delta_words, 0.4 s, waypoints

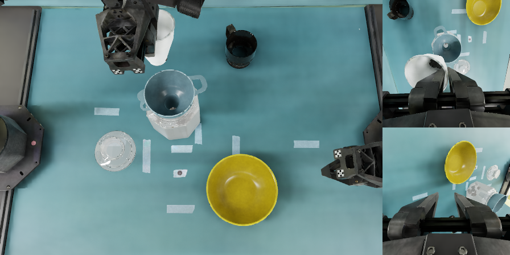R 226 607 89, -54 84 0, -84 -54 -1, 29. L -85 474 264, 20 98 -8, -6 -7 -100, 2. Camera 779, -4 96 28, 100 4 0

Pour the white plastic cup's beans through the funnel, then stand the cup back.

R tipaway 0 open 1 L right 25 down 13 near 61 tipnear 10 ccw 9 tipleft 2 close 1
